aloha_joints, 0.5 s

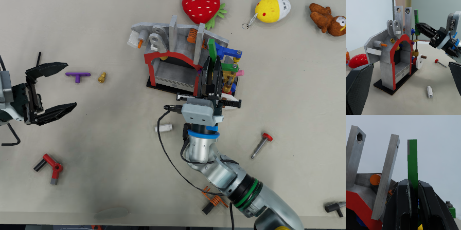R joints -36 -30 46 -9 7 0 -57, 361 -115 204, 87 -11 49, -26 -93 25, 10. L joints -25 63 -7 24 -65 -8 -73, 326 155 180, 33 -94 12, -94 -33 0, 81. Camera 80 -42 663, 36 0 -93, 0 -100 0
[-0.431, 1.097, -0.114, 0.416, -1.137, -0.133, -1.283, 0.99, -0.631, -0.529, 0.801, -0.159, 0.114, -0.003, -0.993, 0.12]

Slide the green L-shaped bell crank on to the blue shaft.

[-0.431, 1.097, -0.114, 0.416, -1.137, -0.133, -1.283, 1.00, -0.673, -0.514, 0.781, -0.066, 0.137, -0.051, -0.966, 0.00]
